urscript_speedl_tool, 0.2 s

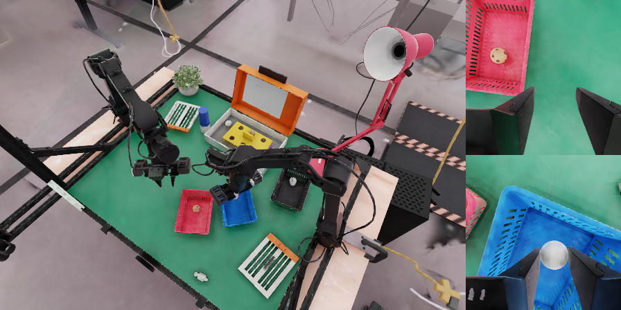R 9 863 409, -8 100 4, 83 4 56, 25. L -221 796 418, 5 93 -36, -100 4 -3, 37. Camera 914, 0 83 55, 100 0 0

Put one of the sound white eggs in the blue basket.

speedl(in_tool([-0.003, 0.003, 0.030, 0.00, 0.00, 0.00]), a=5) # right
rq_move(189) # right
speedl(in_tool([0.000, 0.000, 0.000, 0.00, 0.00, 0.00]), a=5) # left
rq_move(133) # left
